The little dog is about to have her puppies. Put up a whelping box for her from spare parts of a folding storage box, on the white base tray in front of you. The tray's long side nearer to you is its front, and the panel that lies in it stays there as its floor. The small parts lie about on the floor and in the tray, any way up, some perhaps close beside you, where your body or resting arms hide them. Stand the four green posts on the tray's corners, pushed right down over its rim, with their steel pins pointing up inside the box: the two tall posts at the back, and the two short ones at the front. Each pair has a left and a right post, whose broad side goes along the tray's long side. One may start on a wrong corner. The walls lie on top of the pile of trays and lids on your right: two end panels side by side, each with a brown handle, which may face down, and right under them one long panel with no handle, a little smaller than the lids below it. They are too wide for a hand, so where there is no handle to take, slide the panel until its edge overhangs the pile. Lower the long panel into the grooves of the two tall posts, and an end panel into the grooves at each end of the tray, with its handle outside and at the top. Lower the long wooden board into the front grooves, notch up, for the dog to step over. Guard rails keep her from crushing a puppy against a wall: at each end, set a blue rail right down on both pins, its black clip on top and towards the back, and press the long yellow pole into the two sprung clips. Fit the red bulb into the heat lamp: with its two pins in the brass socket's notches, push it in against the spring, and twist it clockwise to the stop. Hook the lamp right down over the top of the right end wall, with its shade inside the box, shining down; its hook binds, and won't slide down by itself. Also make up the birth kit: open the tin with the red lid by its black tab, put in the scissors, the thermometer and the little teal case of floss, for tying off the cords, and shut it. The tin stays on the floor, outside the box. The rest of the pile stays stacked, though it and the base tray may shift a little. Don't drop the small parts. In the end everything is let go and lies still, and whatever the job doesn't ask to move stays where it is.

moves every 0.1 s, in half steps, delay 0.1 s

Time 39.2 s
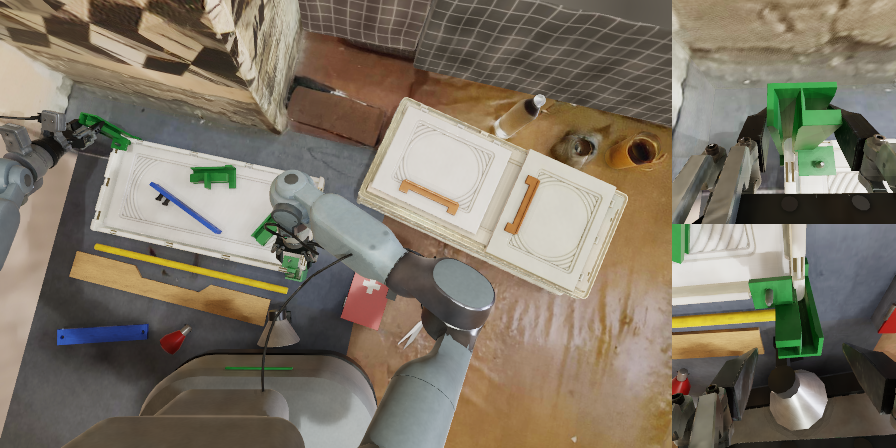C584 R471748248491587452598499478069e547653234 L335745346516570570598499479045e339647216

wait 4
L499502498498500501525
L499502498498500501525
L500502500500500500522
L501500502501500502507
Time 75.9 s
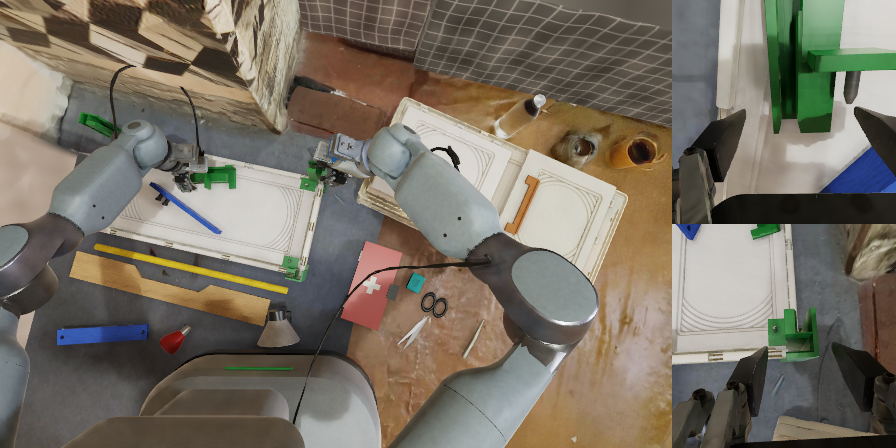C584 R488735310451587510521500598053e567622238 L393777315501600499503499400085e373647245

L499518498
L502512499
L499506498500500500460
L500504500500500500460
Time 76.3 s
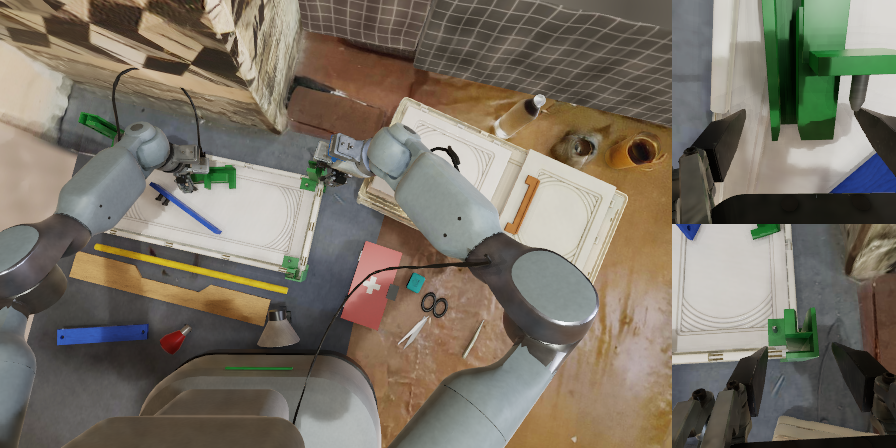C584 R488735310451587510521500598053e567622238 L392779315501600499503499400080e376649245

L500504500500500500460
L501502497500500500460
L501502497500498500460
L501502497500500500460
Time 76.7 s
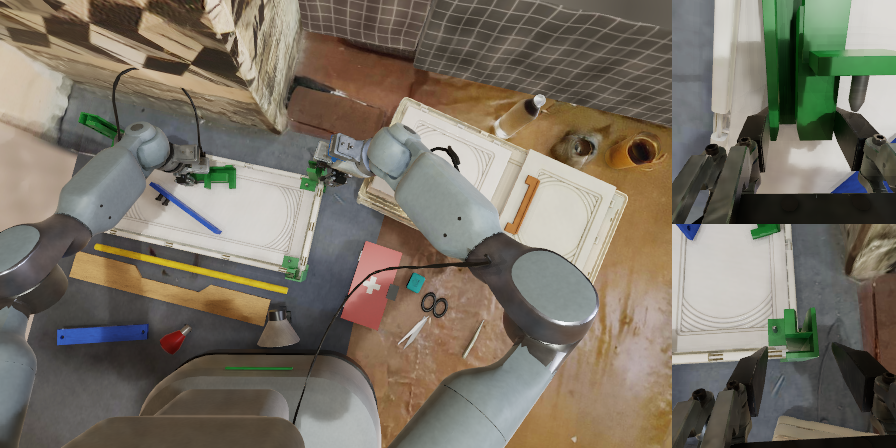C584 R488735310451587510521500598053e567622238 L392779315501600499503499400045e376649245

L500502500500500500460
hold
hold
hold
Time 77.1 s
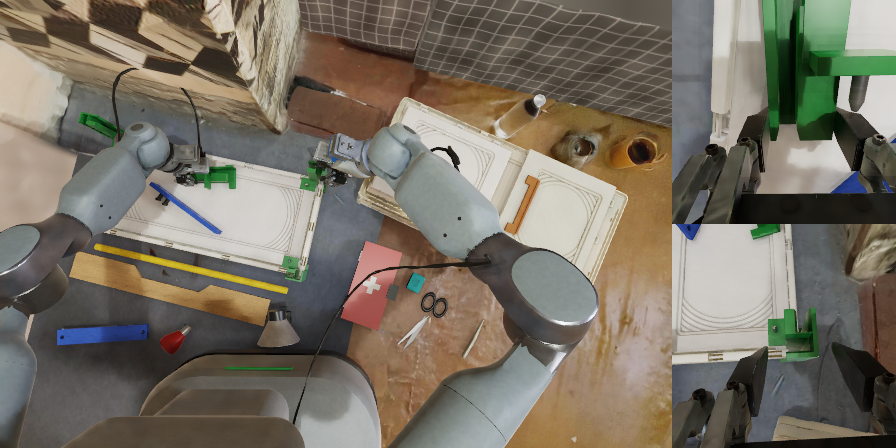C584 R488735310451587510521500598053e568622237 L392779315501600499503499400045e375648245

hold
R490458485511492495511 L501464497
R482414469525484491511 L502426496
R467402457530478492507 L537418490493500490490
R463418448529474493500 L577436475488500482490
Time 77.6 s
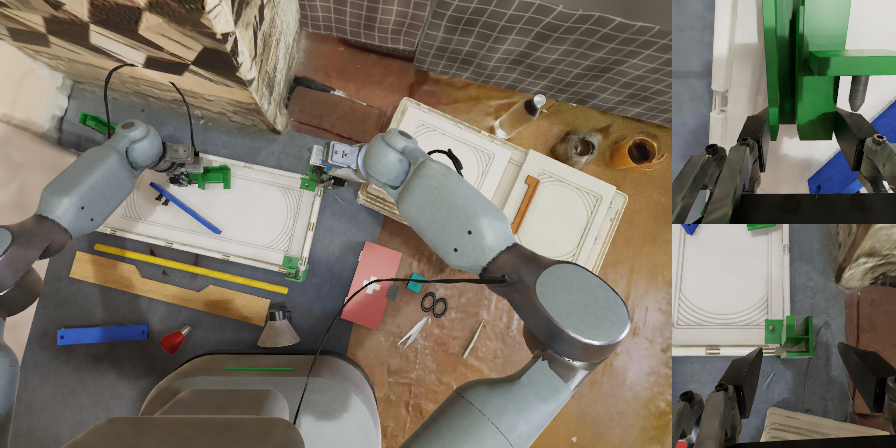C584 R488724308455588518514487598063e572617234 L391772313501600498505498400045e368645244

R469452451524478493500 L579460464485498481490
R476476461520484494500e519496475 L563474465486496483490
R480490463517486493500 L560480467487496484490
R484492477511492498500 L540486481491498489490
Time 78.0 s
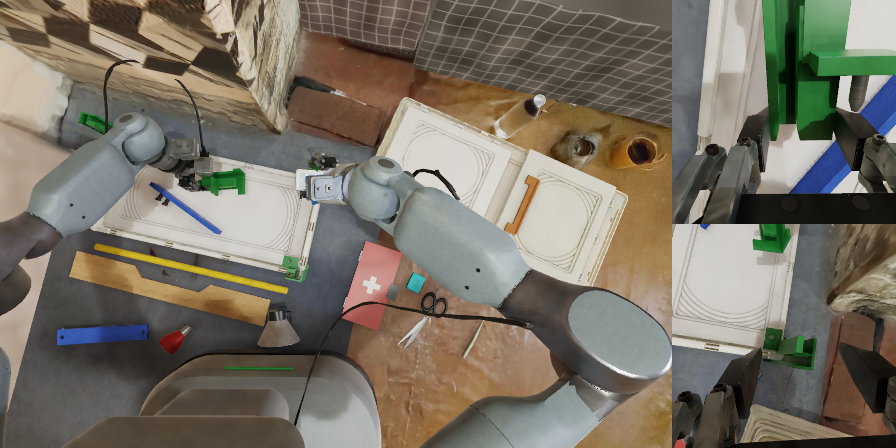C584 R483715301457586528499469595063e578612228 L406764306513598487506486401045e365643245

R486496476511492498500 L543486478491498489490
R489502473517488493500 L555482471488496486490
R484504462517486493500 L563480465484496484490
R487504470509492496500 L543486478491498489490
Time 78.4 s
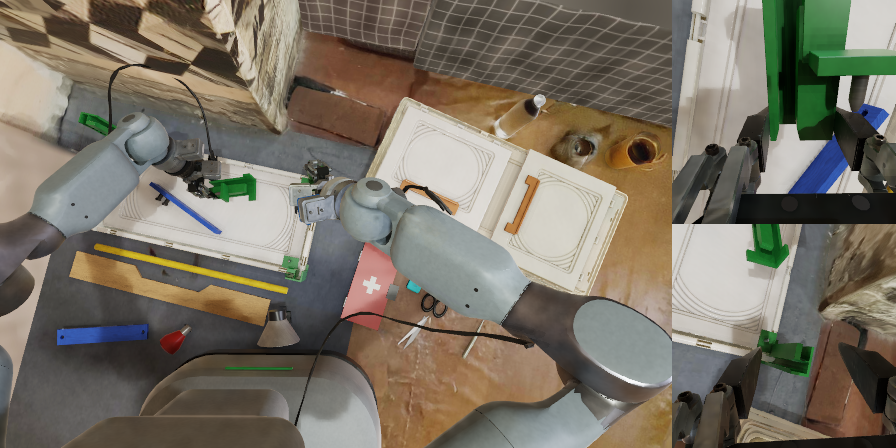C584 R480714298458584535491458590063e579612225 L416762299522595479507477403045e366643244

R489504473509492496500 L542488479492496491490
R488502475516488494500 L552484470487496487490
R484504465517486493500 L567480463486496483490
R488504472509492496500 L542486479492498488490
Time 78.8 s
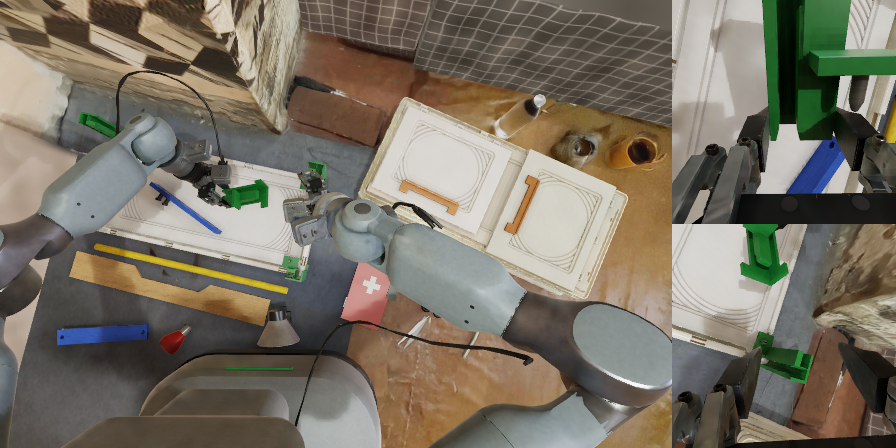C584 R478714294459582541483449584063e580612224 L426759293531591472507468405045e368645244

R488502472509492496500 L538488477491498489490
R491500475516488494500 L552482470487496487490
R484504462516486494500 L565480464484496484490
R491504472509492496500 L540486478491498489490
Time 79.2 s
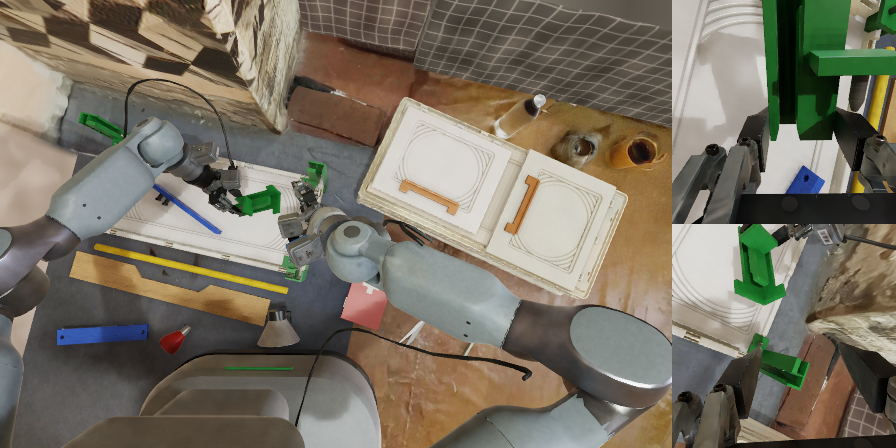C584 R475714290459579546474441577063e581613223 L436756287539585465505460409045e370647244

R488510472509492496500 L539488479491496489490
R489514476518488495500 L552482470487494487490
R483520463517486493500 L564482462484496484490
R487516470509492496500 L543486478491498489490
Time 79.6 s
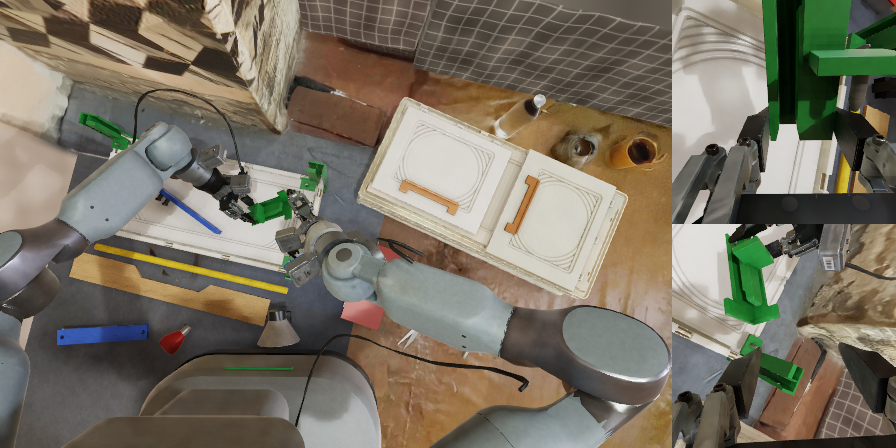C584 R474715287458574552466434567063e580614223 L446754280548578459504451413045e372649243

R484532470512490497500 L514494496
R484552470519486492500 L501496504
R489560462512488492500 L501496504e498484511
R494550473509490496500e492542491 L501496504e497482514
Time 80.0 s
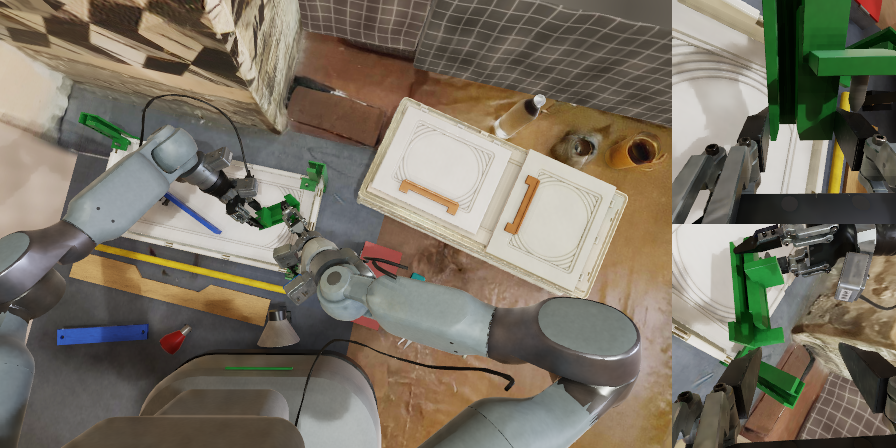C584 R470722281456570557458428556063e578619225 L450753278550575457503449414045e373650243

R496542483509492496500e496542486 L493498504
R497538485507496496500 L496496505
R496526491506498498500 L501496502
R498524489504496499500
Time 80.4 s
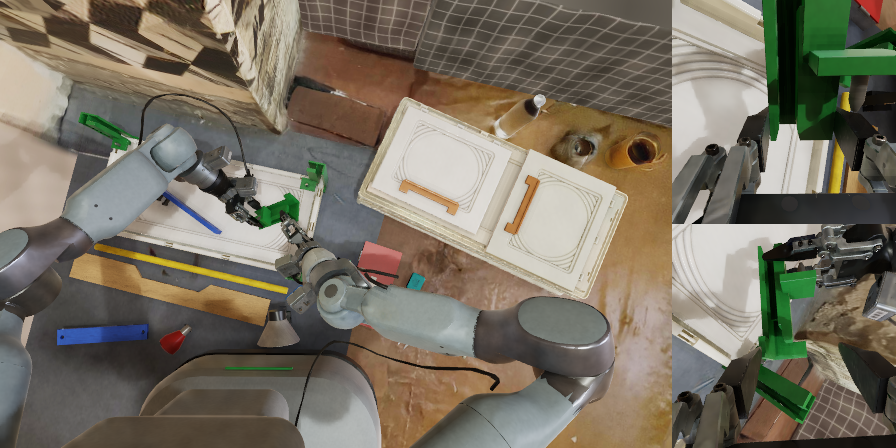C584 R469729278455567559453426549063e576626224 L449753279550575457503449414045e373649244

R501524490503496498500
R499518491503498498500e500524486
R499516491503498498500e501526480
R501518494 Le499486510
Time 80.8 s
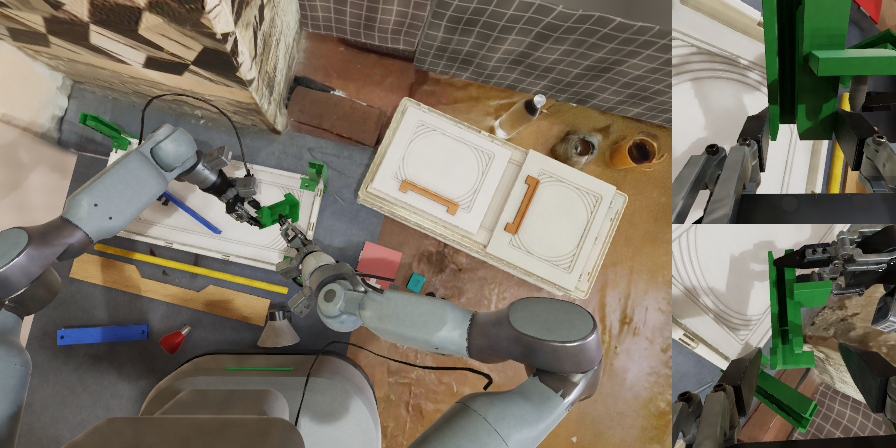C584 R468732277454565560451425545063e575630223 L449753279550575457503449414045e373648244

R502516496503498498500 Le499486510
R498508497 L494502499
R501506494e503510486
R502504496e504508488
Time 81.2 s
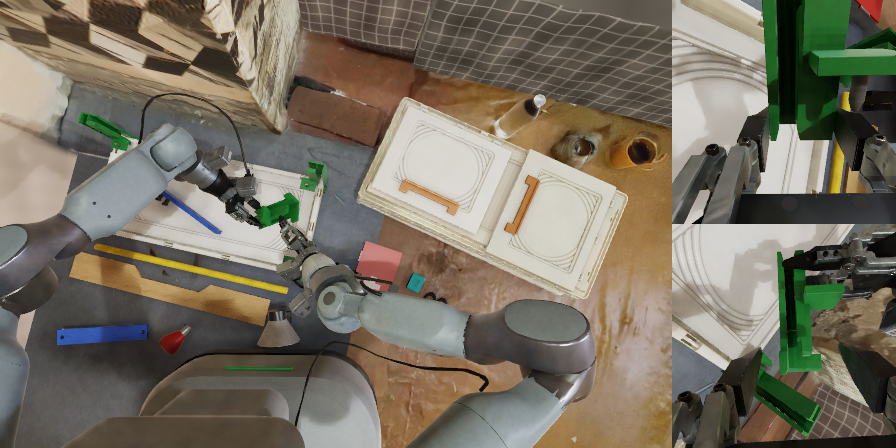C584 R467735276454565561450425543063e575632222 L449753279550575457503449414045e373647245

R504502499
hold
hold
hold
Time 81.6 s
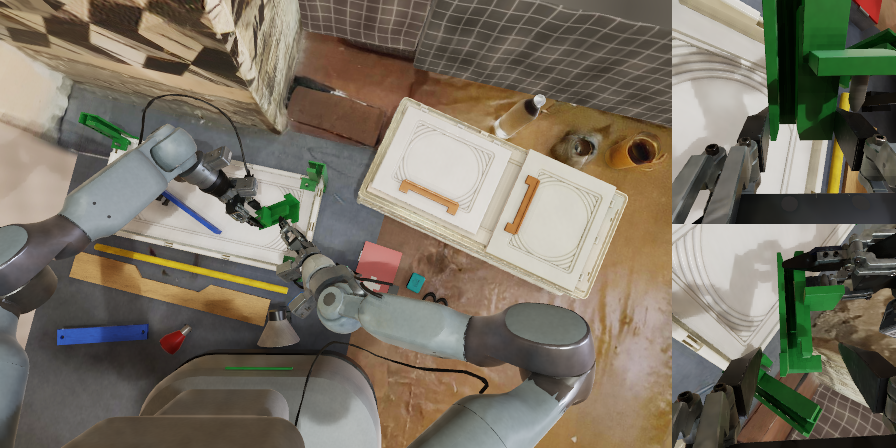C584 R468735276454565561450425543063e575633221 L449753278550575457503449414045e373647245

hold
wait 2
R487518513
R476532526500502500500
R475530527
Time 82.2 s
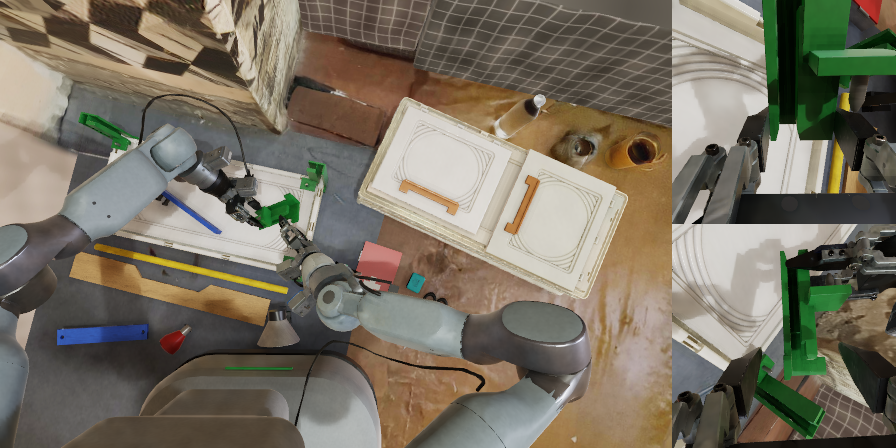C584 R466737278455565561450425543063e574634222 L449753278550575457503449414045e373647245

R484524523e484534494
R487520521e487534487
R487518516
R487514513
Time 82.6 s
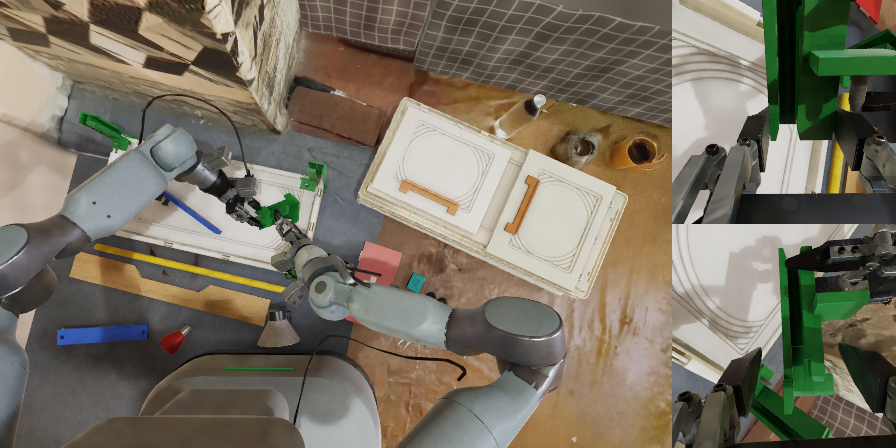C584 R463742282455565561450425543064e570640222 L449753278550575457503449414045e373647245

R491512511
R492510510e493520490
R491510511e493522486
R491510508
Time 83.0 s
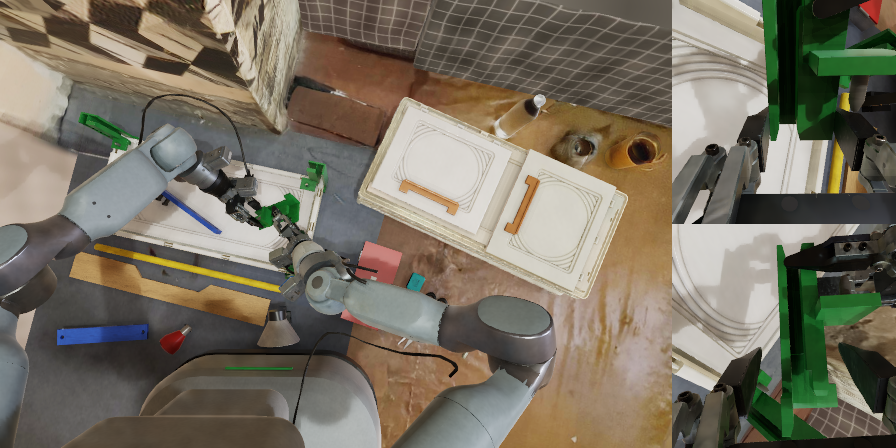C584 R461744284455565561450425543064e568643222 L449753278550575457503449414045e373647245

R492510510
R494506506501502502460
R497502502501502502460
R497500499500500500460
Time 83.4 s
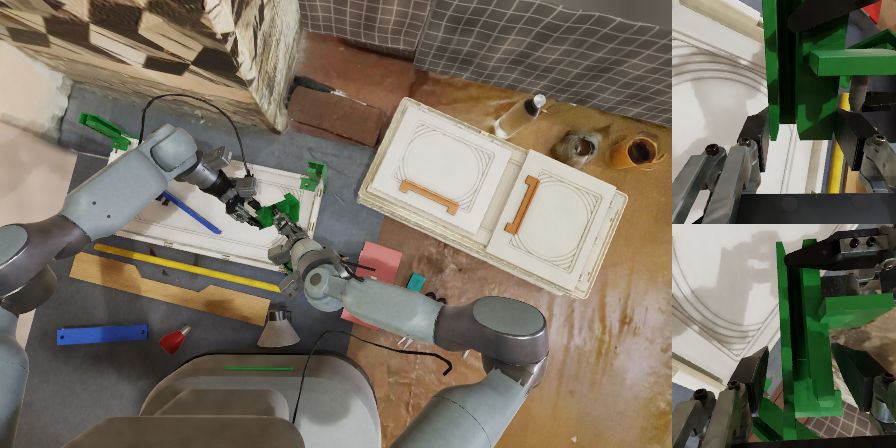C584 R460746285455564562451424543043e567645221 L449753278550575457503449414045e373647245

R497500499500500500467
R499500498500500500470
R499500498500500500470
R499500498500500500470
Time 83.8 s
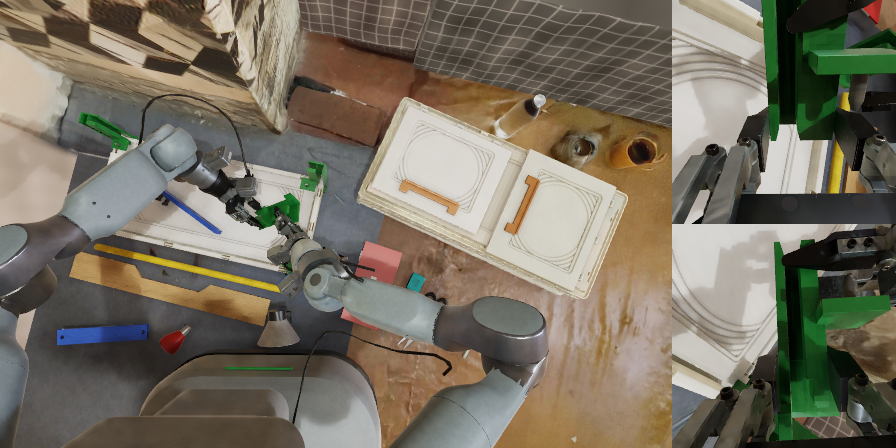C584 R460746286455564562451424543031e567646221 L449753278550575457503449414045e373647245

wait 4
L500500500500500500524
L500500500500500500524
L500500500500500500521
R498498504 L500502500500500500507
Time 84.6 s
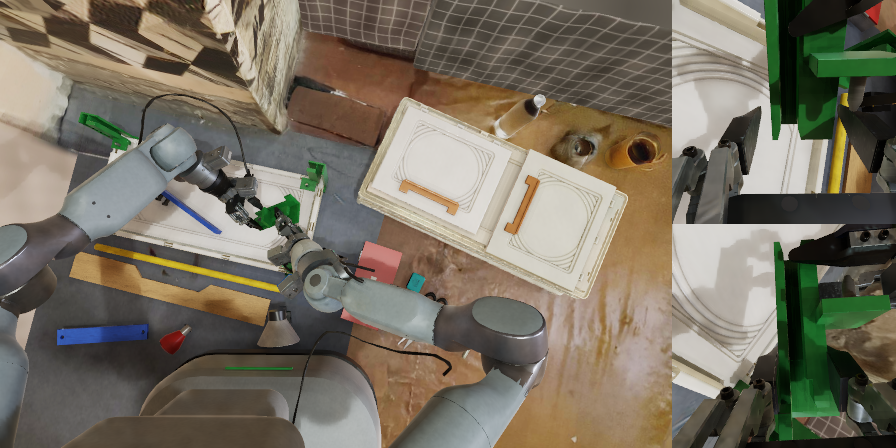C584 R460746285455565562451424543031e567646221 L449752279550575457503449414064e373647245

R498498504
hold
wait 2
L484478513
L469456526
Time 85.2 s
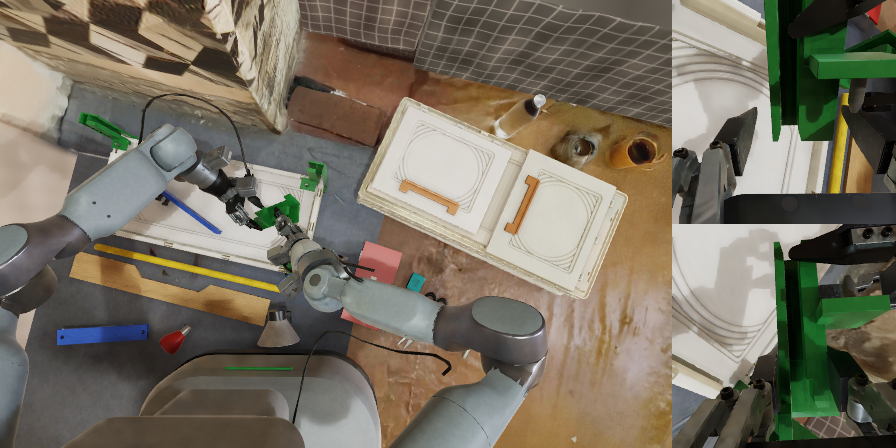C584 R460746285455564562451424543031e567646221 L449752279550575457503449414068e372646246

L466452532
L467452522501494497513
Re503510483 L464446514498490494513
Re504514478 L473466511501494497508
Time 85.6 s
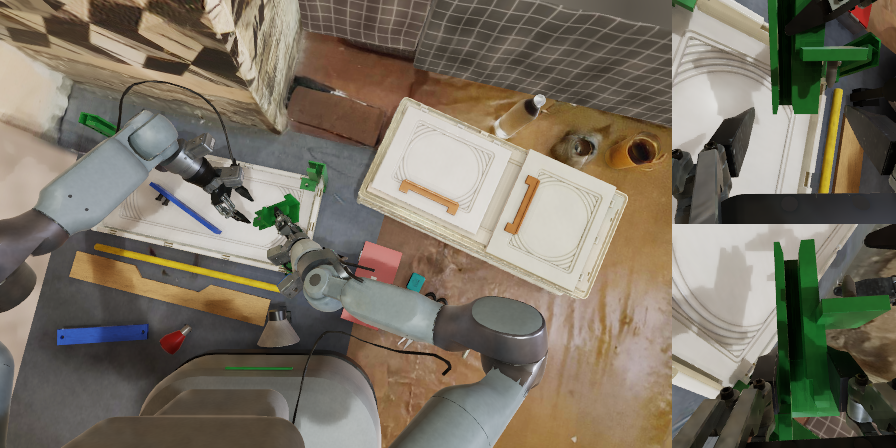C584 R460746286455564562451424543031e567646221 L442742283552574458505448415075e366642245

R506502498 L479474494500486493500e445480479
R504502499 L476470475496474486500e417486452
L447474468494468487500
L464470464494468484500
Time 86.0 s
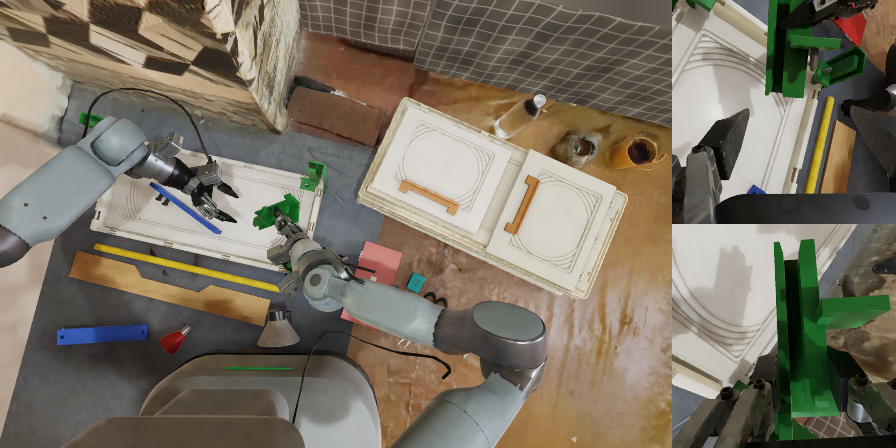C584 R460746286455564562451424543031e567647219 L435736283563570466515446417080e352638238

R483490489491504511490e506514472 L470468462496468483500
R468482481480506523490e507516464 L467468465496468483500
R460474476477508527490 L466468463494468484500
R462472480477510527490 L467468465494468484500
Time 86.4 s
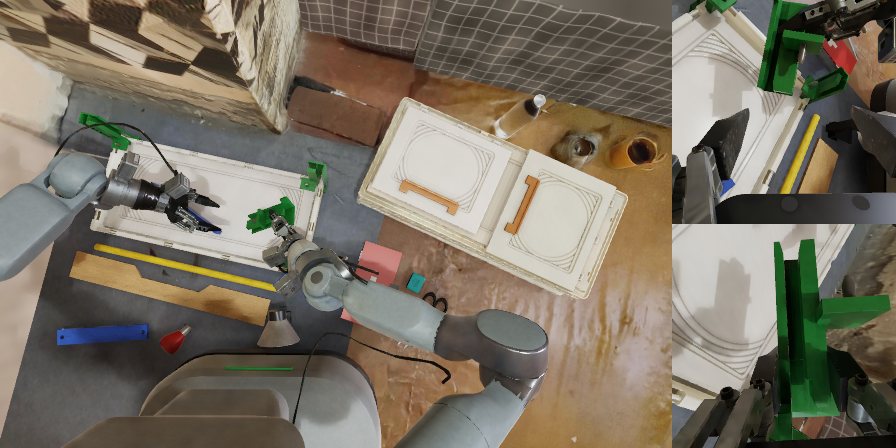C584 R456744283450565557460424552031e568649215 L427730277577561482528441424080e336637221

R458472477478508529490 L466470463494470484500
R459472479480508528490 L464470464496468486500
R461474478479508526490 L464470464496468486500
R458472477478508529490 L464470461496470483500
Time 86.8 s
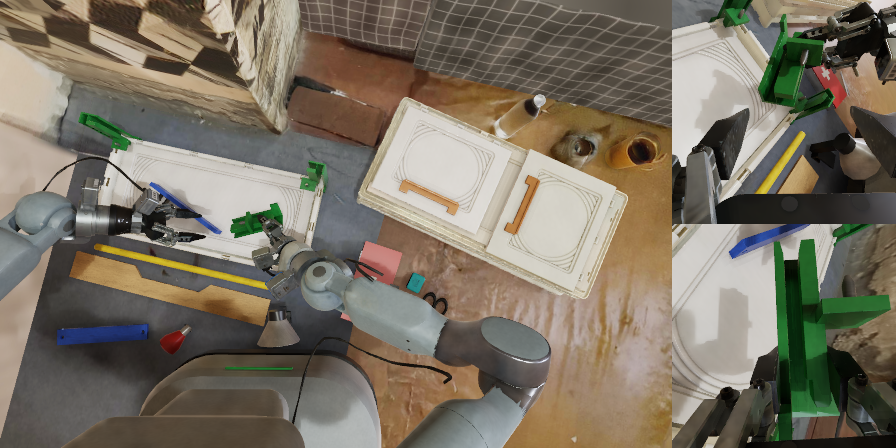C584 R448740278441564550479428567031e568651212 L419723271586551501539435435080e325632204

R459472479478508529490 L466472463494468484500
R459474479477508527490 L464474464493468486500
R457472478478508529490e492522474 L464470464494468484500
R456470477478508529490e493524471 L463472462496468486500
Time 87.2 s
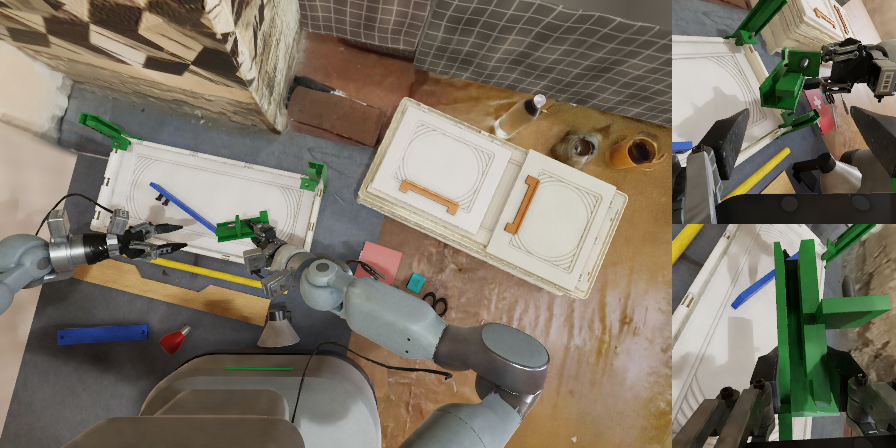C584 R440735273432559543497438579031e568653208 L411717266589541521546428448080e318623190

R459474475477508527490 L463474462494468487500
R461474478479508526490 L467476462493470486500
R474482486489506517490 L483486471496484491500
R476484489491504516490 L498498482
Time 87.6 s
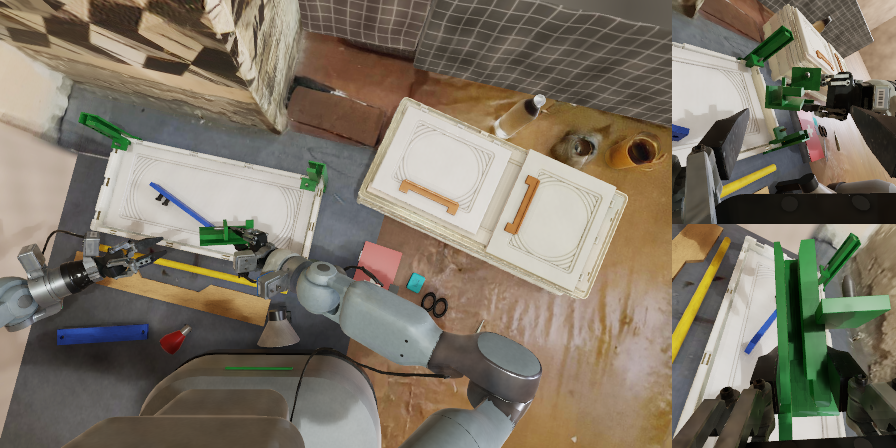C584 R433730269424552539512452587031e567657204 L403711260586533540549422461080e315613182

R474482486486504519490 L503498498
R475484488485506517490
R486494493492504510490
R486492493494502509490
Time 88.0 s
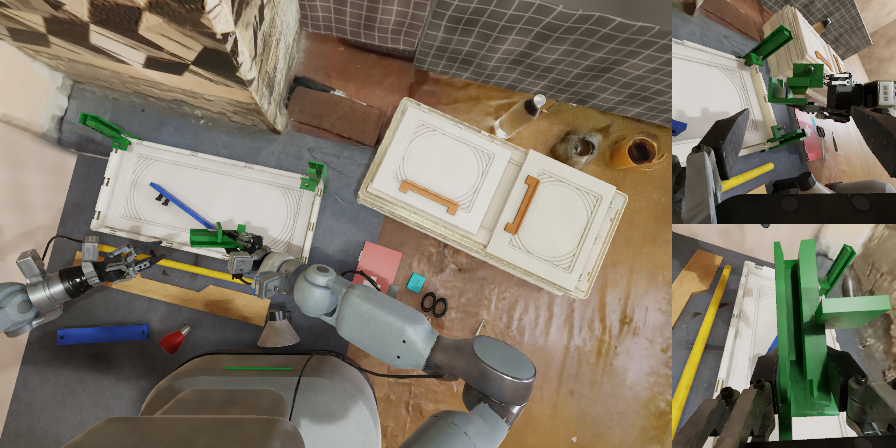C584 R428728266420547538520462590031e565659202 L403711259586533540548422461080e315612182

R488492493494502509490
R486490493494502509490
R487492494494502509490
R487490494494502509490
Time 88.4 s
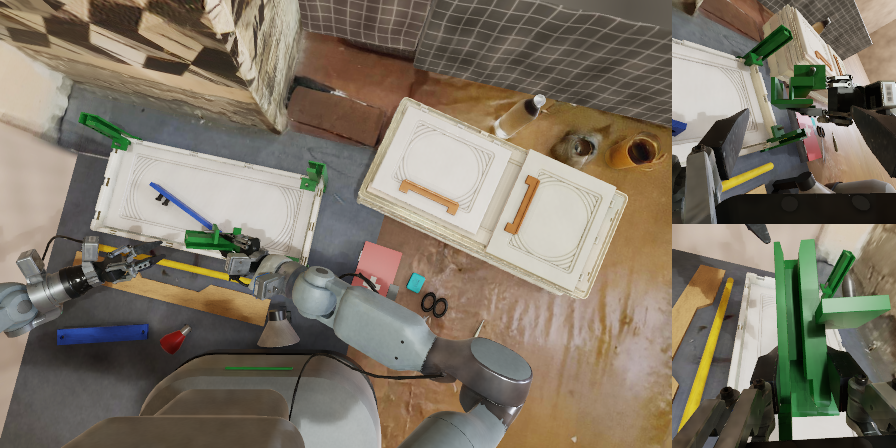C584 R426726265418544537524467591031e564660201 L403711259586533540548421461080e315612182

R488492493494502509490
R489492495496502508490
R493496497
R497496499
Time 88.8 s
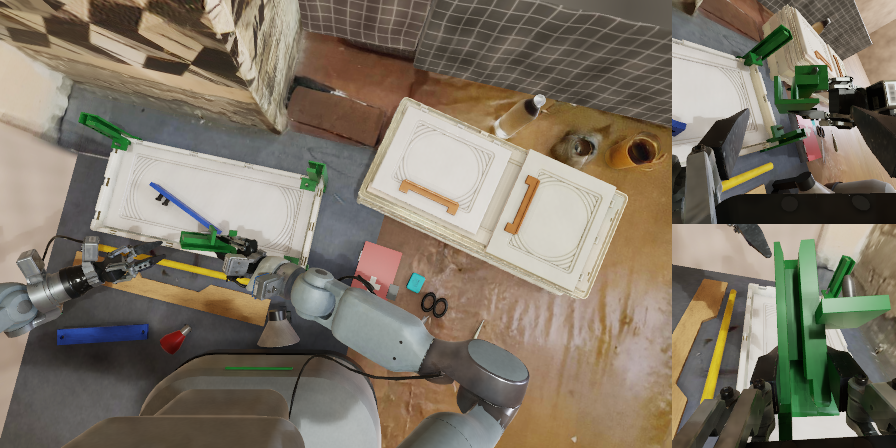C584 R424725263416541537527472592031e564661200 L403711259586533540548421461080e315612182

hold
hold
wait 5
L524508511
L543516517
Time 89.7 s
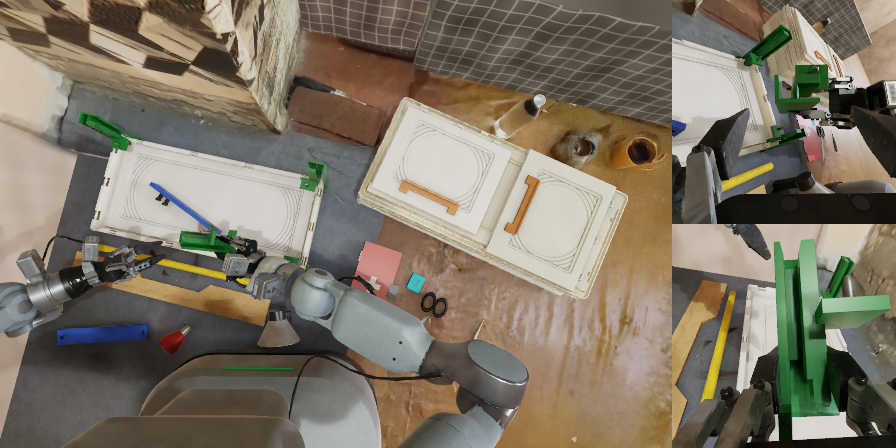C584 R424725263416541537527472592031e564661200 L404712260585533540548421461080e315613182

L542512515
L529510514
L523510513
L522510512
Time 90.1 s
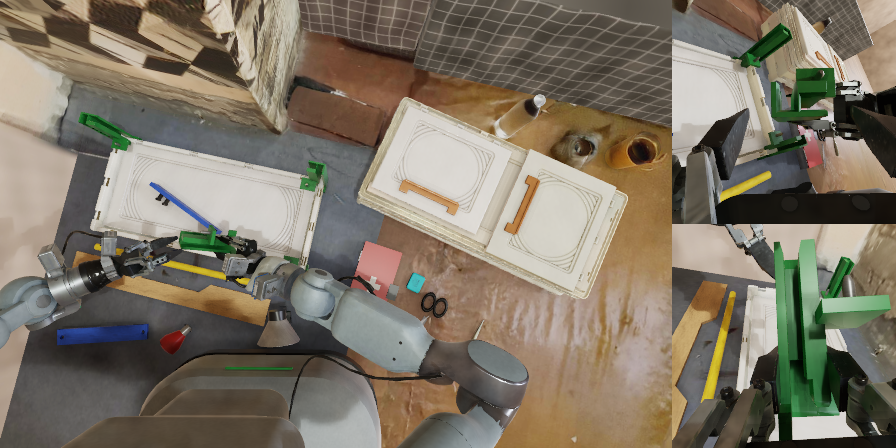C584 R424725263416540537527472592031e564661200 L412714262586533540548421461080e316618184

L517510511
L509506506
L504506507
L507506507
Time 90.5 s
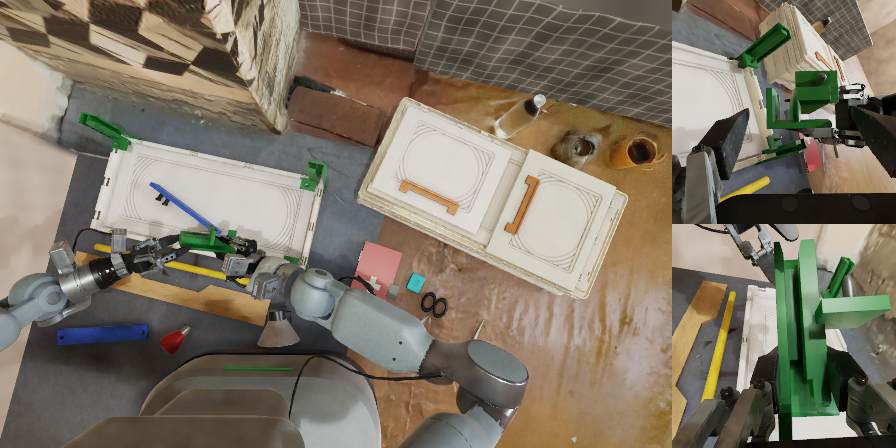C584 R424725263416540537527472592031e564661200 L415715264586532540548421461080e317621185

L510506508
L508506509
L508506509
L503506505
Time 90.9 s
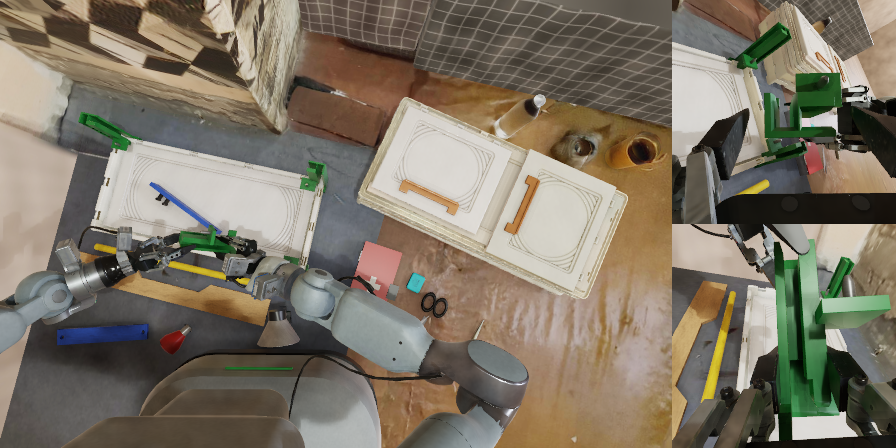C584 R424725263416540537527472592031e564661200 L418716265586532540548421461080e318623186

L499504503499500503460
L495504503499500503460
L497500502500500500460
L497500502500500500460
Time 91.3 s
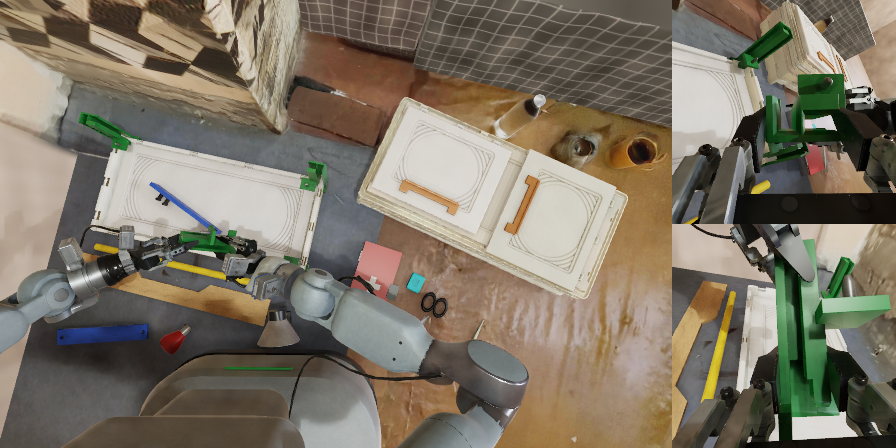C584 R424725263416540537527472592031e564661200 L418717265586533540548421462048e318624186

L498500501500500500460
L498500501500500500460
L498500501500500500460
hold
